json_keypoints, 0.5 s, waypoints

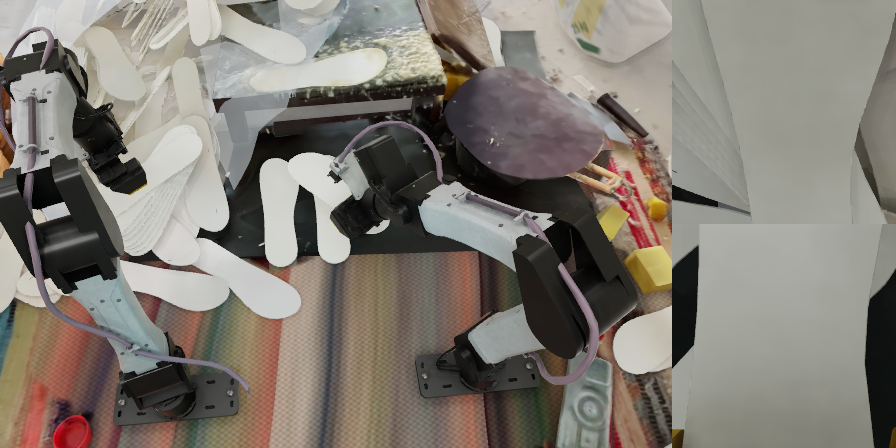R 296 -75 103, 51 32 -80, 61 -79 7, 66. L 375 326 173, 15 -12 -98, 88 48 7, 91. Camera -202 -1 893, 50 -4 -86, -9 -100 -1
{"right": {"points": [235.6, -112.9, 199.7, 270.3, -41.2, 100.3, 322.5, -109.0, 106.6]}, "left": {"points": [357.7, 340.8, 291.2, 423.8, 352.7, 177.3, 326.6, 299.7, 169.5]}}

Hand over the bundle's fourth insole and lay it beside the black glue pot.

{"right": {"points": [212.5, -127.6, 173.2, 278.7, -69.6, 82.3, 301.7, -146.3, 85.4]}, "left": {"points": [362.3, 355.4, 253.3, 425.7, 371.3, 138.1, 331.2, 311.9, 132.2]}}
